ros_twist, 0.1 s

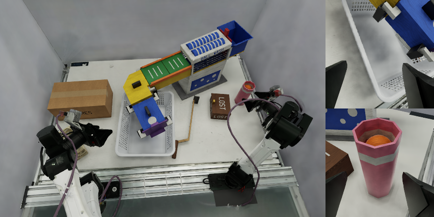R 385 -476 105, 90 43 -2, 43 -90 -2, 83. L 205 244 212, 76 -59 -27, -46 -78 43, 83. Camera -141 10 932, 51 -3 -86, -7 -100 -1

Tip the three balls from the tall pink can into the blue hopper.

right_twist: {linear: {x: 0.015, y: 0.005, z: -0.025}, angular: {x: 0.00, y: 0.00, z: 0.00}}
right_gripper: {position: 0.084}
left_twist: {linear: {x: 0.000, y: 0.000, z: 0.000}, angular: {x: 0.00, y: 0.00, z: 0.00}}
left_gripper: {position: 0.084}
